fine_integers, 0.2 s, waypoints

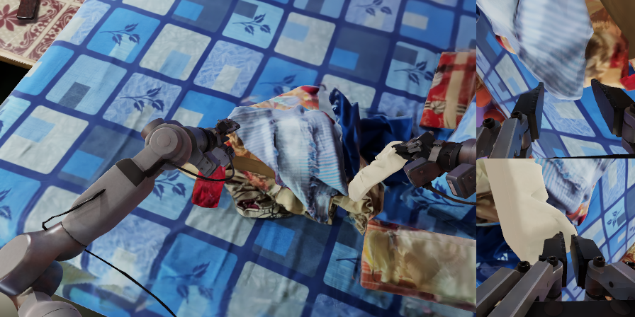R 628 -121 344, 42 45 -79, 38 70 60, 10. L 647 265 170, 68 -20 -71, -57 46 -68, 43. Camera 147 72 1076, 42 15 -89, 33 -94 0
62778,-12124,34437,7336,26166,8273,972,64680,26530,17009,-11908,21858,-7307,4302

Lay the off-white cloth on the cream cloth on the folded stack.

61122,-18157,33246,9006,25214,7994,0,64679,26536,17004,-11913,21858,-7312,4204
